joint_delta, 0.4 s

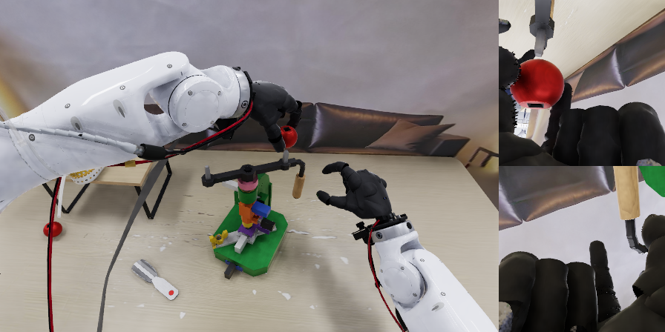R joints -92 -62 80 -88 -48 -23 -30, 508 -185 228, 42 87 -25, -87 31 -39, 40, tips -50 -119 198, -28 -166 200, -42 -128 96, -29 -131 86, -8 -124 83. L joints 10 -61 -12 -90 14 9 -28, 526 -77 349, -20 -46 -86, 92 -40 0, 43, tips -24 122 204, -15 174 190, -28 134 93, -16 135 89, 2 128 78. Camera 83 -17 686, 72 1 -69, 1 -100 -1

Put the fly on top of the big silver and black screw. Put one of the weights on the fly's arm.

R530505504503651498660503r500500500 L500500500500500500500457t500500500i500500500m500500500r500500500
